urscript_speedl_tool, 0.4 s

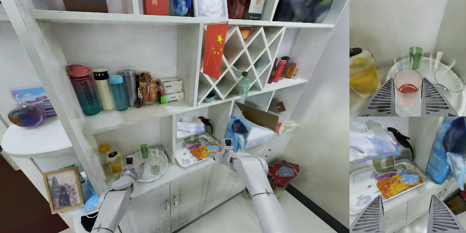R 267 645 626, 3 64 77, 100 -2 -2, 119. L -230 695 589, -10 54 83, 99 0 12, 72. Base. Camera 788, 0 51 86, 100 0 0

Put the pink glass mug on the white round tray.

speedl(in_tool([0.000, 0.000, 0.000, 0.00, 0.00, 0.00]), a=5) # right
rq_move(2) # right
speedl(in_tool([-0.012, 0.007, 0.021, 0.01, 0.04, 0.00]), a=5) # left
rq_move(117) # left
set_base([0.000, 0.000, 0.000])
